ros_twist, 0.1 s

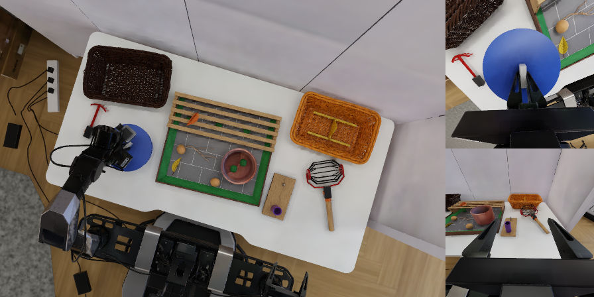R 119 -340 207, 100 -5 0, -5 -100 1, 98. L 354 288 142, 29 -15 -94, -45 -89 0, 12. Camera 395 -37 1415, 3 1 -100, 27 -96 0

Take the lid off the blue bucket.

right_twist: {linear: {x: 0.000, y: 0.000, z: 0.000}, angular: {x: 0.00, y: 0.00, z: 0.00}}
right_gripper: {position: 0.098}
left_twist: {linear: {x: 0.001, y: 0.002, z: -0.004}, angular: {x: 0.00, y: 0.00, z: 0.00}}
left_gripper: {position: 0.000}
